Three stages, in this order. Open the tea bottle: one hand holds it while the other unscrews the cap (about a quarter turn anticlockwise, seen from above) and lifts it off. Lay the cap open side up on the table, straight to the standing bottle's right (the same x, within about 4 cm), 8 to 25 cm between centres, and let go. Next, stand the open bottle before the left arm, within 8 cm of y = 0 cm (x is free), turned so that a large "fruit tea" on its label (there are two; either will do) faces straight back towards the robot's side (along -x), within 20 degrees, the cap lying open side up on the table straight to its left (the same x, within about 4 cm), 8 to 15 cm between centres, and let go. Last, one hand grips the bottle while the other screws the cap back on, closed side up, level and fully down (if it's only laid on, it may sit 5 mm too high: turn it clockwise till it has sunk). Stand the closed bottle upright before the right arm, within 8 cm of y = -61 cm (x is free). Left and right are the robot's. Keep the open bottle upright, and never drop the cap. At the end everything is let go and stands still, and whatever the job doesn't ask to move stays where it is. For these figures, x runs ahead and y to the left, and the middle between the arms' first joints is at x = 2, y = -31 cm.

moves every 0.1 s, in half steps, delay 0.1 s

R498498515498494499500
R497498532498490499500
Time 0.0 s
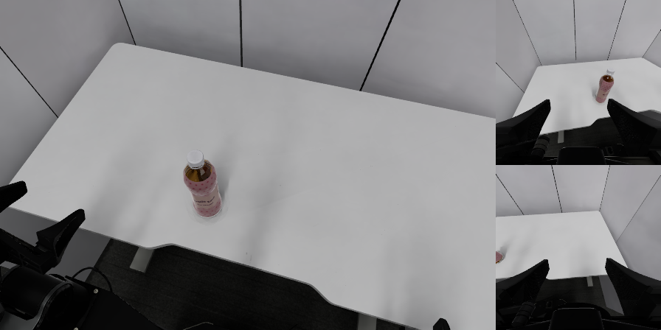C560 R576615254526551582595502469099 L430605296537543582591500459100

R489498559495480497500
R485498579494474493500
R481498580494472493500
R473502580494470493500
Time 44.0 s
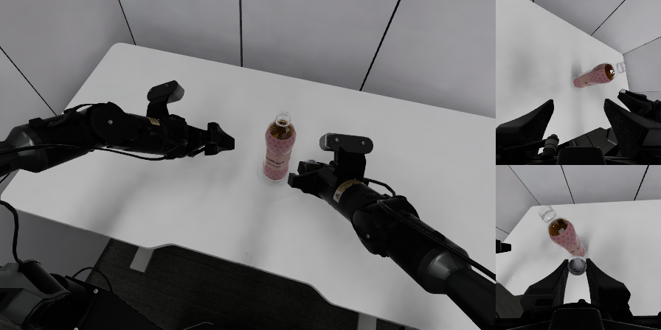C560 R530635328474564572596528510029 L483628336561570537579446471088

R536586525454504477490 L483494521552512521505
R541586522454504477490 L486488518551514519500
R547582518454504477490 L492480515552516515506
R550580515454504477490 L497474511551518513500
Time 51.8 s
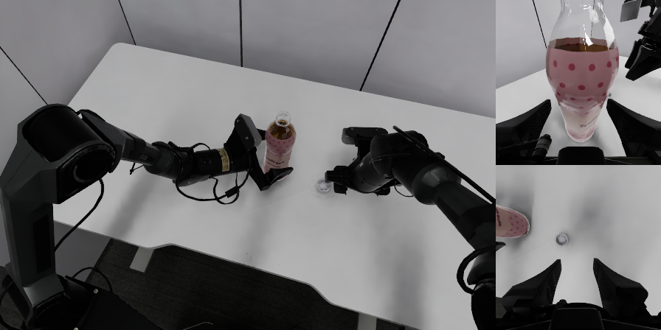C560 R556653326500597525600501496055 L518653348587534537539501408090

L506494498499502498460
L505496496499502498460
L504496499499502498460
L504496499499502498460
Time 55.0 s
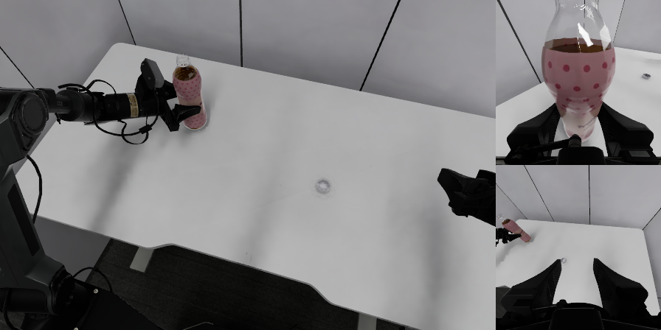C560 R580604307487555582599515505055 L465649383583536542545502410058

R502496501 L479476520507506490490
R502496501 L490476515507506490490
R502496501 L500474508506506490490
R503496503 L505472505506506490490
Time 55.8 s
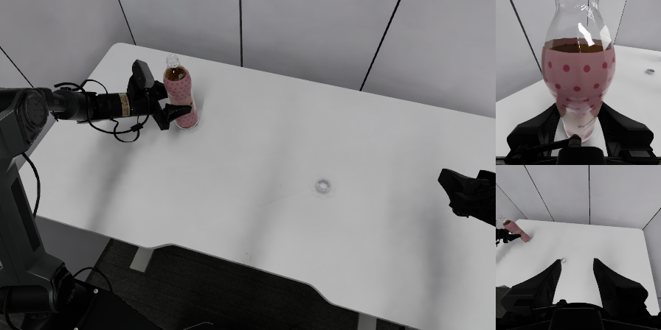C560 R580604307487555582599515505055 L459653387584535541544501410058

R501496502 L506496498501502496490
R501496504 L506498498
R501498504 L506496498
R501496502 L506496498
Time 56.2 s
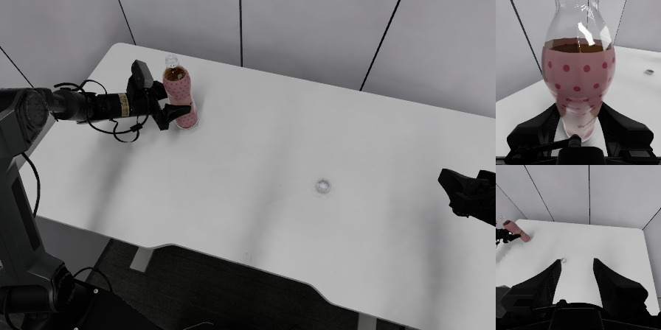C560 R580604307487555582599515505055 L459653387584535541544501410058

R501496502 L504496501499502498540
R503496503 L504496501499502498540
R501498504 L504496501499502498535
R501498502 L506496498499502498515
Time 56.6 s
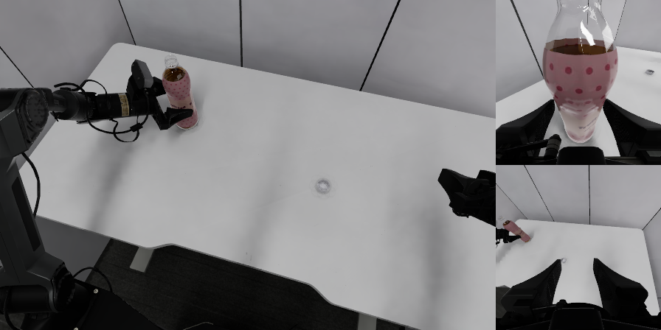C560 R580604307487555582599515505055 L459653387584534541544501410091

R501496504 L505498496
R501496504 L505498496
R501498504 L505498496
R501498504 L505498496
R501496502 L505498496
R503496503 L503498497
R501498504 L503498497
R501496504 L504498499
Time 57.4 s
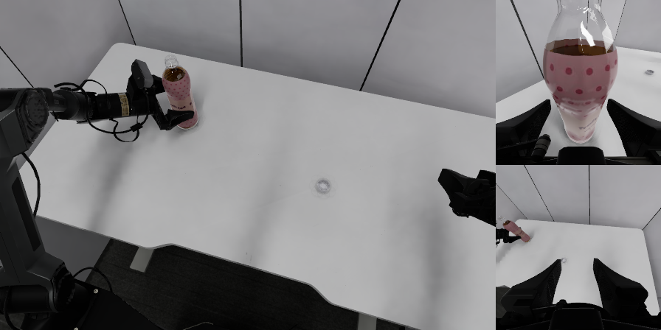C560 R580604307487555582599515505055 L459653387584534541544501410099

R503496503 L504498499
R501498504 L504498499
R501498502 L504498499
R501498504 L504498499
R501498504 L504498499
R501496504
R501498502
R501498502
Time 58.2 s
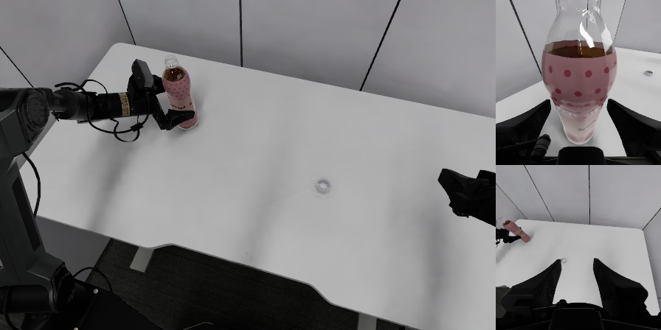C560 R580604307487555582599515505055 L459653387585534541543500410099

R503498503
R503496503
R501498504
R501498502
R501498502
R501498504
R503498503
R501498502
R501498502
R503498503
R501498504
R501498502
R502498501
R501498502 L486494494
R501498504 L471490485
R501498502 L452482468500496500500
R501498502 L435474454500492500500
R501498504 L444474457502494499500
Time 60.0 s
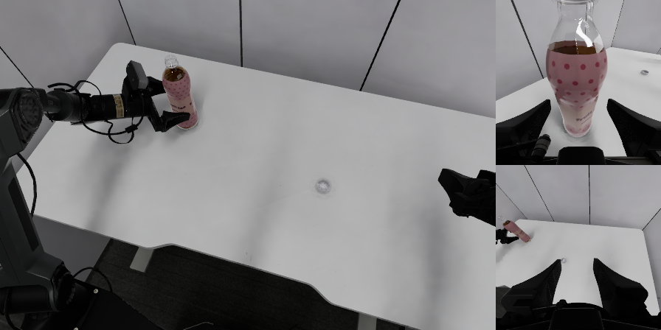C560 R580603307487555582599515505055 L456652384585534540543499410099

R501498504 L470480444504488499500
R501498502 L488484429503480497500
R501498502 L497488428501478498500
R501498504 L504490432503472497481
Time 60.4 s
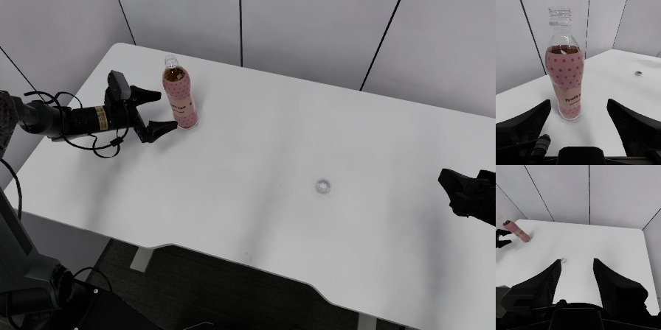C560 R580603307487555582599515505055 L451649373583533546549498413099

R501498504 L514494432504470499481
R501498502 L520498424502466499491
R501498502 L511500449502476501500
R501498504 L522508461499478504483
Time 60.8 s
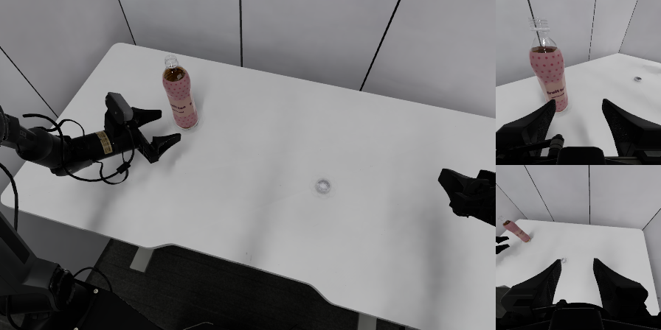C560 R580603307487555582599515505055 L454648361576531558561497421081

R501498504 L539514462496480507483
R501498502 L533514470496484507492
L537522492491494513493
L547528514488500518493
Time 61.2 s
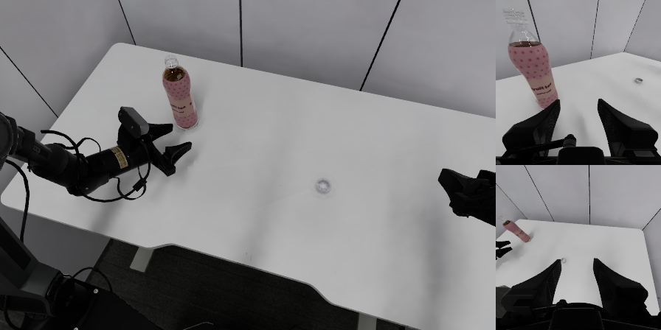C560 R580603307487555582599515505055 L461650356570534563567497426063

R501498504 L560530523486504518500
R501498504 L567528525486504518500
L569532522485502519500
R502498501 L570534520483502519500
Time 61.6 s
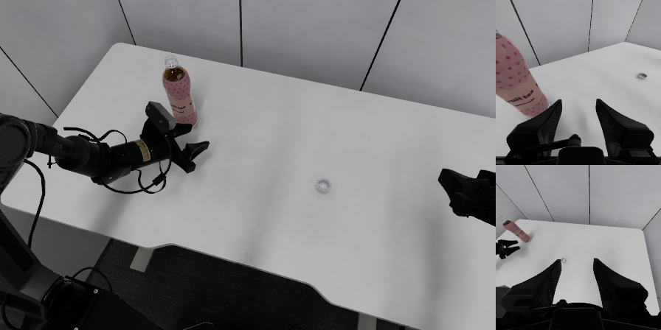C560 R580603307487555582599515505055 L472653359569544558564500423058

R502498501 L546526514485500514500
L548524507487500514500
L557522505487500514500
L573522502486500516500
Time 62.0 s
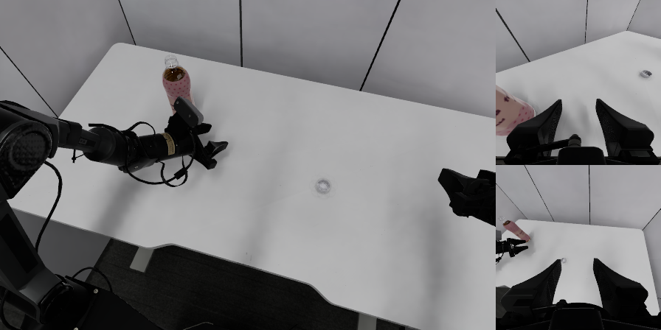C560 R580603307487555582599515505055 L483657361566553553562500422058

L551516503489498511500
L551516496489498511500
L557516490489498511500
L573514488487498514500
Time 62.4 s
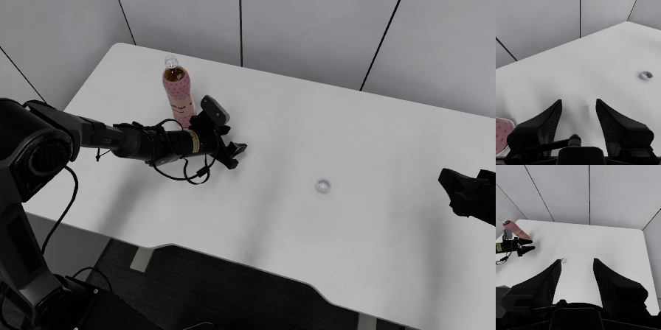C560 R580603307487555583599515505055 L494659361563560549561500421058

L551510490491498511500
L550510484491496511500
L554510479491496511500
L567508471489496513500
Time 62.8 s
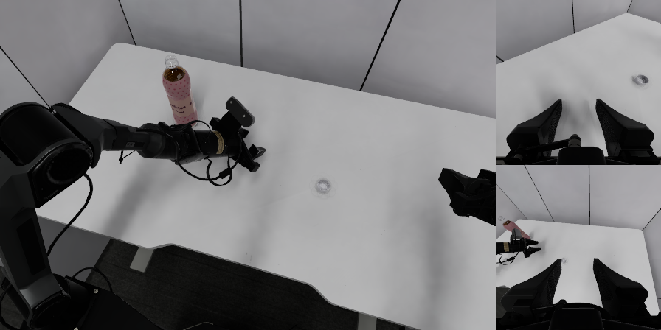C560 R580603307487555583599515505055 L505660358560565546560500420058

L548506478493498510500
L546504473493498510500
L551504467491498511500
L561504458491498513500
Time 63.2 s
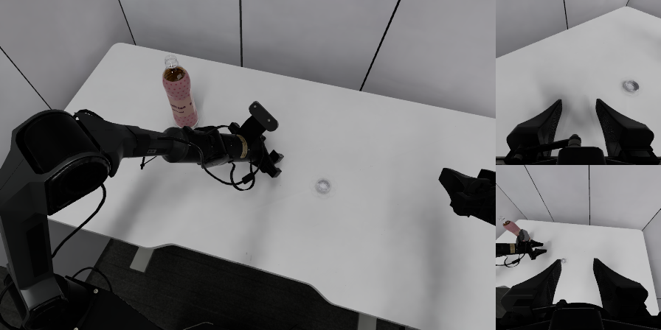C560 R580603307487555583599515505055 L516660354557570543561500420058

L545504467492498508500
L540502464492496508500
L542502457493498512500
L552500448493498512500
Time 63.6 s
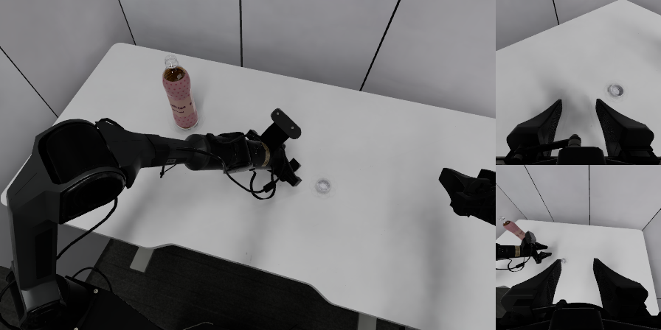C560 R580603307487555583599515505055 L525660348554574540561499421058

L539500460494498508500
L531500462494496508500
L526500466494496508500
L525500464494496508500
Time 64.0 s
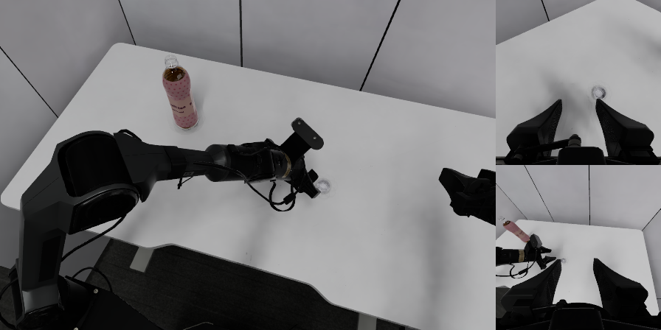C560 R580603307487555583599515505055 L533660341551577539560500420058

L521498465493498506500
L515500473495498505500
L509500481495496505500
L506500484497496505500
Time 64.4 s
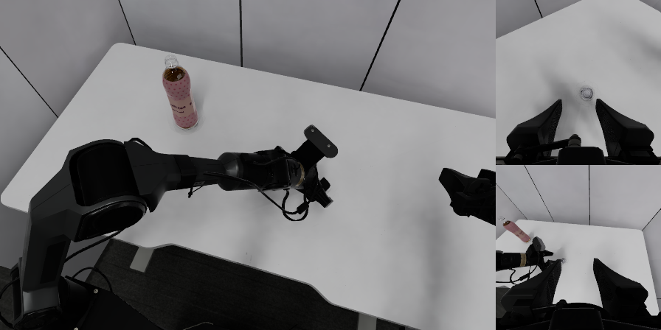C560 R580603307487555583599515505055 L538659335549579537561500420058

L504500486497498505500
L504500486
L506500486
L506500486497498505500
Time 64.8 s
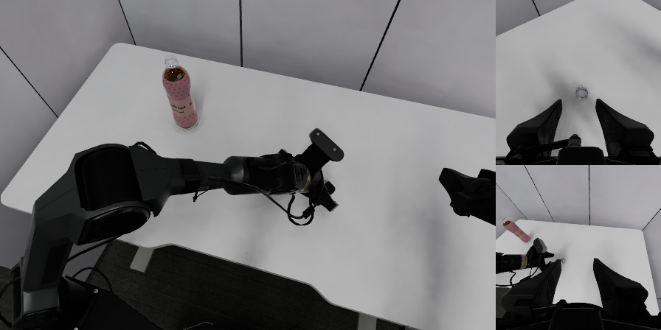C560 R580603307487555583599515505055 L540659333548580537561500421058

L503500489
L498502492
L495502497
L496502499
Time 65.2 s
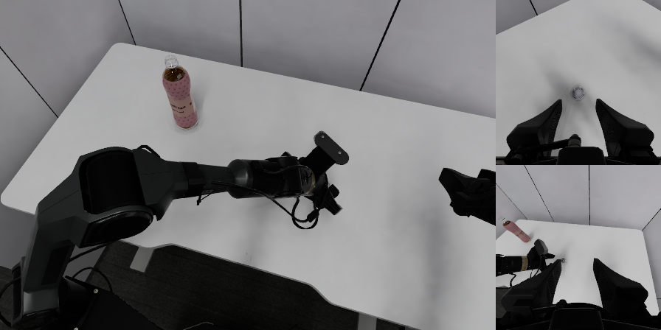C560 R580603307487555583599515505055 L541659331547580536561500421058

L496502499
L496500499
L494502500
L494502500
L496500499
L496500499
L496500499
L494502500
L494500500
L496500499
L496500499
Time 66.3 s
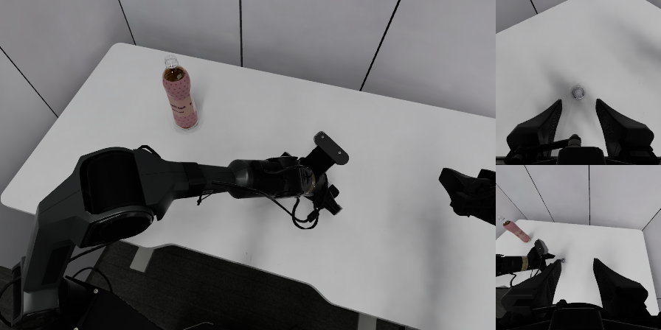C560 R580603307487555583599515505055 L541659331546581536561500421058

hold
hold
hold
hold
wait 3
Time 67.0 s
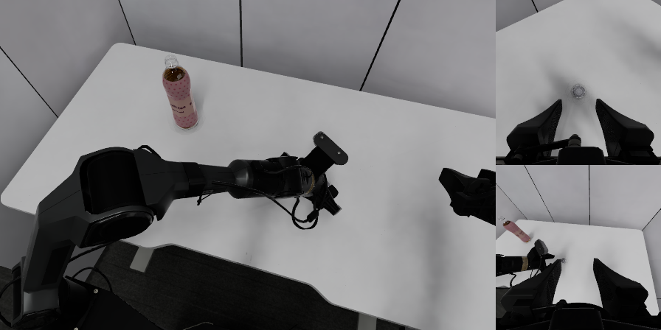C560 R580603307487555583599515505055 L541659331546581536562500421058

L503502503
L505508505
L511518511
L516530519
L517536522
L517536524
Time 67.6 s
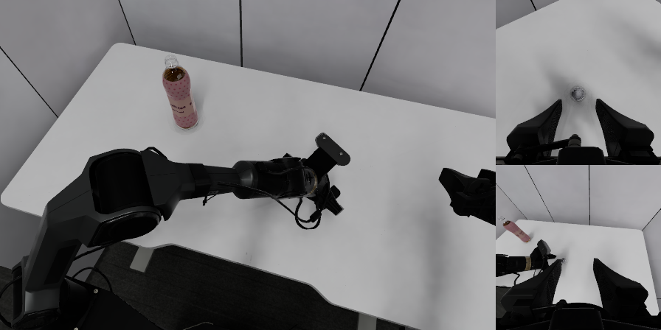C560 R580603307487555583599515505055 L542662332545582536562500421058

L515528523
L512520522
L511516518
L511516518
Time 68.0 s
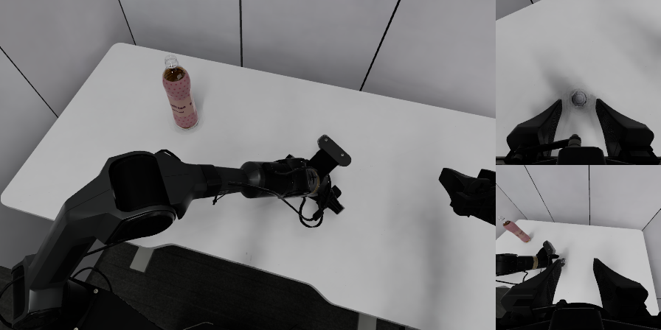C560 R580603307487555583599515505055 L544667334545582536562500422058

L511516516
L508512514
L508512514
L509512516
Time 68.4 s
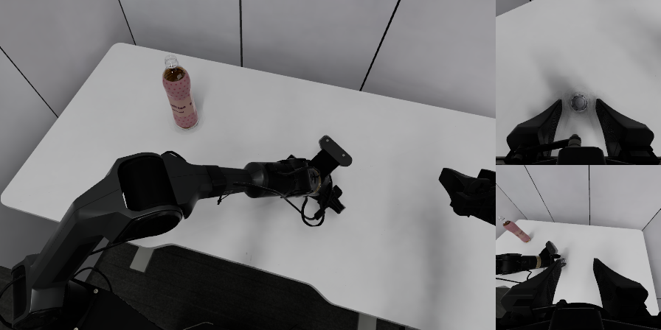C560 R580603307487555583599515505055 L546669336545582536562500422058

L506510515
L503506512
L503504510
L502502508
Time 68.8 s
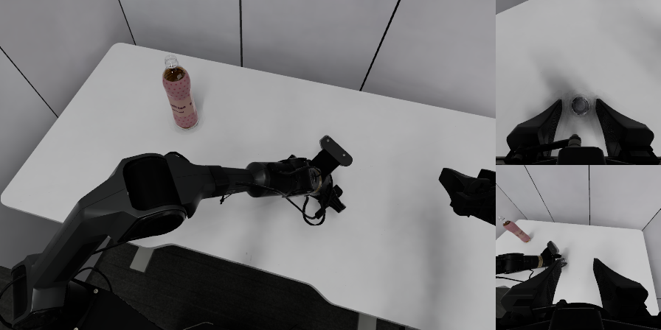C560 R580603307487555583599515505055 L546670337545582536562500422058

L502502508
L502502508
L502502508
L502502508
L502502508
L502502508
L502500506
L499500504
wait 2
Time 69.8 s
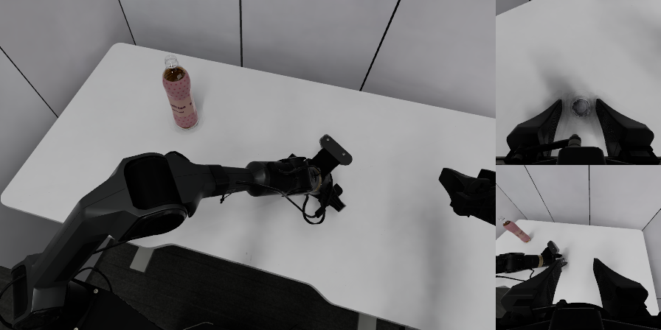C560 R580603307487555583599515505055 L547670337546581536562500421058

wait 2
L500500500500498500460
L500500500500498500460
L500500500500500500460
L500502500500500500472
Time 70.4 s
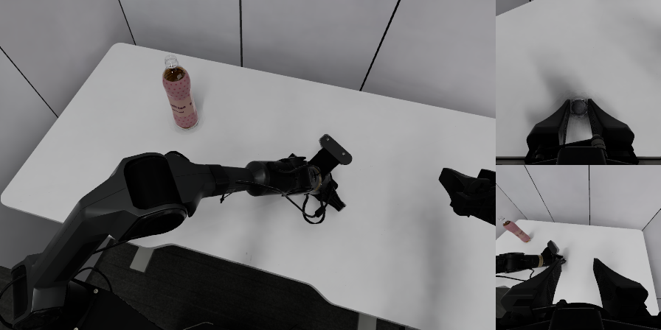C560 R580603307487555583599515505055 L547670337546581536562500422029

L500500500500500500472
L500500500500500500472
L496488501
L494474500
L467458507500498500490
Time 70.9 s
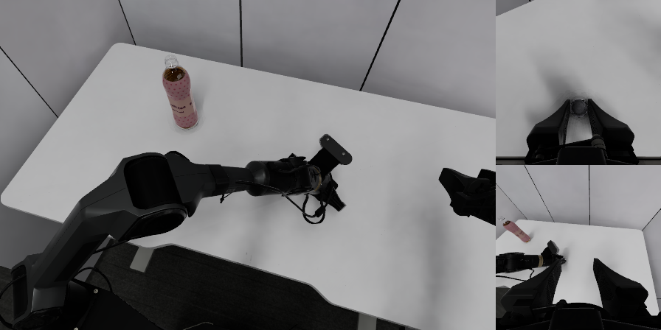C560 R580603307487555583599515505055 L547670337546581536562500421029

L441446512500496500490
L420456518499494502490
L413470524498494501490
L413482524498494501490
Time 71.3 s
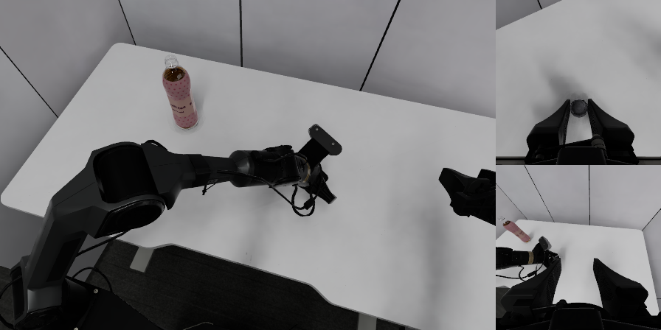C560 R580603307487555583599515505055 L538663339545582536563500422029

L440490515
L442488514
L435486512498498501490
L421486516498496501490
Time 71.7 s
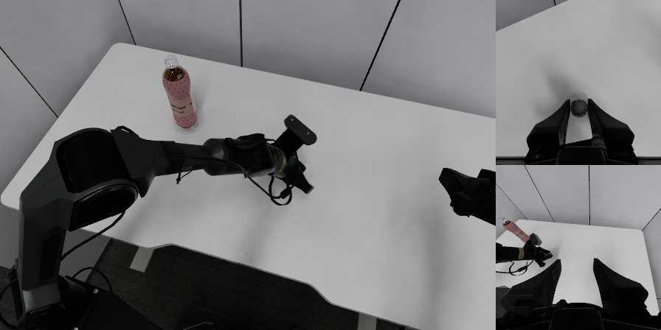C560 R580603307487555583599515505055 L526661343544582537565499424029

L440488515
L438488515
L432488515500496500490
L419488516
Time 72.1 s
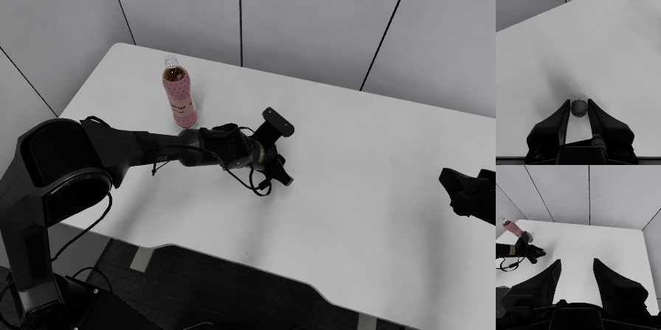C560 R580603307487555583599515505055 L515660346542583537567499426029

L439490513498496501490
L438490515
L432488515498496501490
L421488516
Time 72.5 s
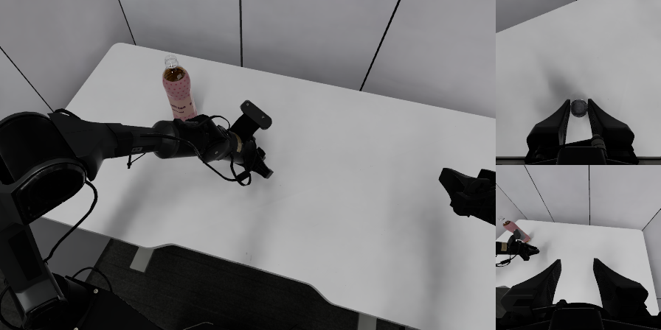C560 R580603307487555583599515505055 L504658350541583537568498427029

L439492511500496500490
L439492511500496500490
L433490513
L421488516498496501490
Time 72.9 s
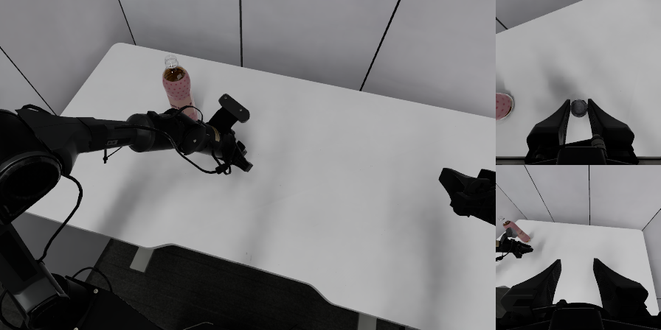C560 R580603307487555583599515505055 L493657352540583538570498429029

L439490513
L438492509
L431496507496498501490
L419496508494498502490
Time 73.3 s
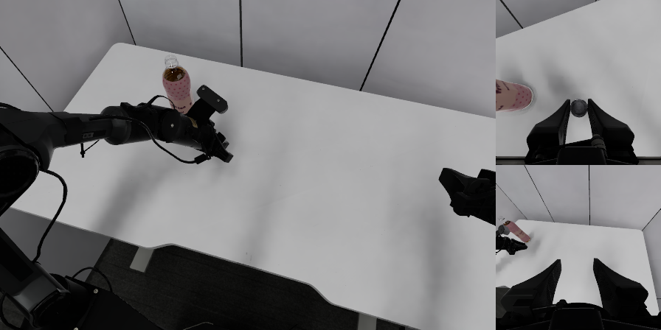C560 R580603307487555583599515505055 L482655357540583539572498431029

L439496505494498502490
L440496502494498502490
L435494504
L422494505494498502490
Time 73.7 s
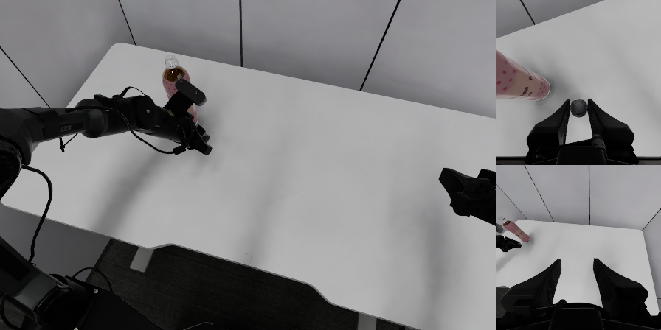C560 R580603307487555583599515505055 L471653360539583539574498432029

L440496502
L442496502496498499490
L437496503496498499490
L425496506494498500490
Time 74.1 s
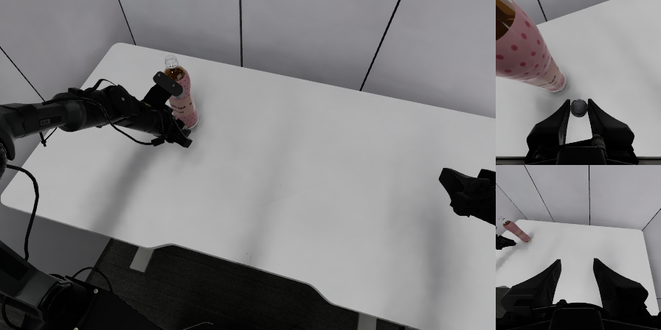C560 R580603307487555583599515505055 L460652363537584540575498434029

L447496502
L452500513498496499490
L450500529499494498490
L444502538499494498490
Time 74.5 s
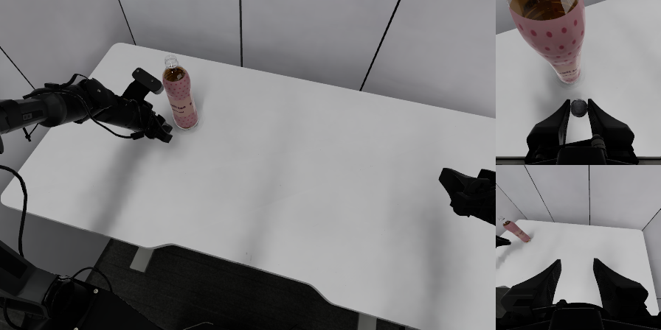C560 R580603307487555583599515505055 L449652366535584540577498437029

L446512550499490498490
L451522555499488498490
L457526560501486498490
L471518544501490498490
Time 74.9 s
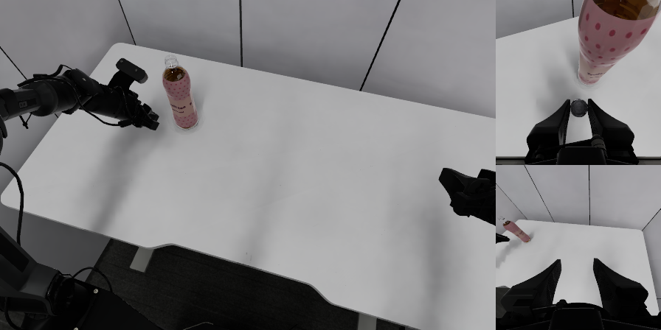C560 R580603307487555583599515505055 L439654375533584544582499442029

L469518546501490498490
L466520555503488497490
L458524566504486499490
L471518545502490499490
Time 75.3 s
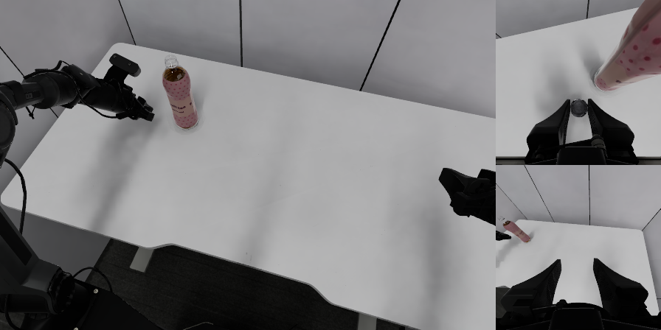C560 R580603307487555583599515505055 L433657384530583548585499448029

L476530540502490499490
L476546540501490498490
L481540530501492498490
L490542517
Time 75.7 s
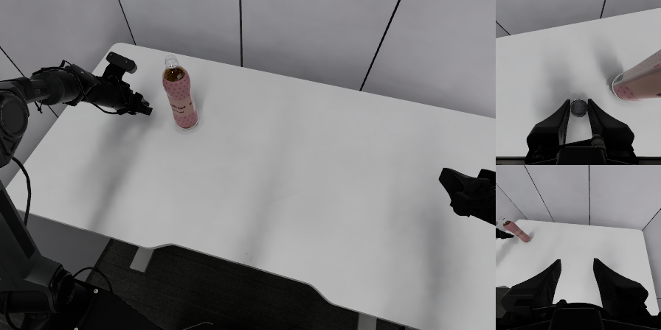C560 R580603307487555583599515505055 L428663392527582551588500453029

L498544509
L502538506
L502528501
L502514499
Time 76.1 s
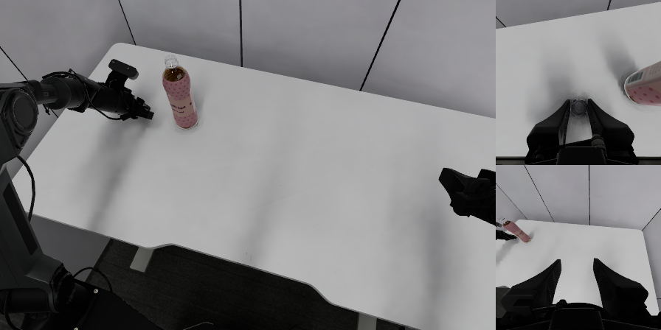C560 R580603307487555583599515505055 L427669394527581552589500454029

L503508497
L503506495498500499528
L503506495498500499528
L503506495498500499522
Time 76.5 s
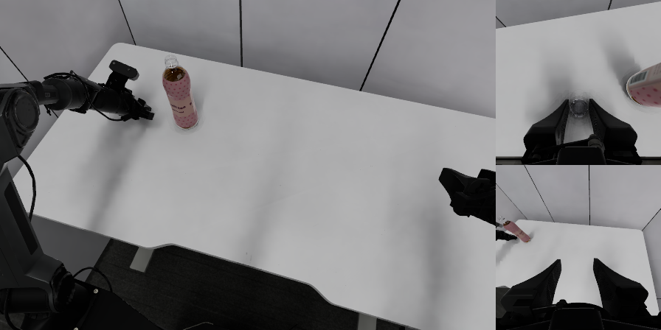C560 R580603307487555583599515505055 L427670394527581552589501454043

L503506495
L503506495
L505506495
L505506495
L511484495495504497500
L517462493491506496500
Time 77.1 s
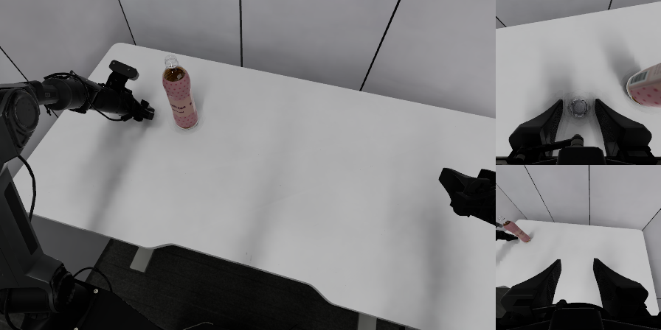C560 R580603307487555583599515505055 L427670394526581552589501454055

L526452489479514500500
L535444484469520502500
L514452477462512513500
L496460472460506521500
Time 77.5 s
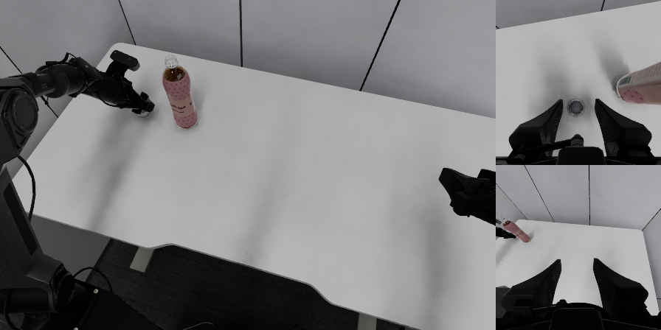C560 R580603307487555583599515505055 L429663394529586541586496449055

L484476473469498523500
L482488480478496519500
L485498483483496515500
L486498487487496512500
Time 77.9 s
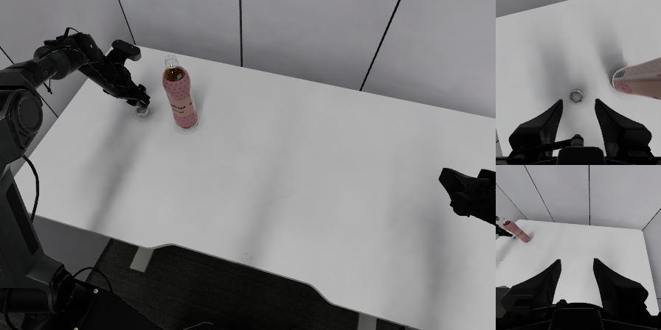C560 R580603307487555583599515505055 L427658392519594528586498450055

L491498490488496510500
L496500493491498507500
L500502494495500504500
L504502493
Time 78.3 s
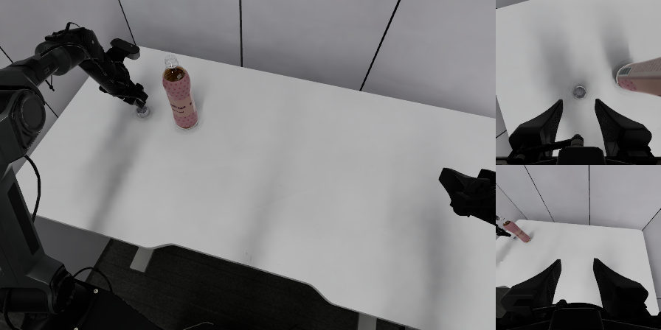C560 R580603307487555583599515505055 L425658391514596525587500452055

L505502495
L504502493
L504502493
L504502493
L505502495
L504502493
L503502495
L503502495
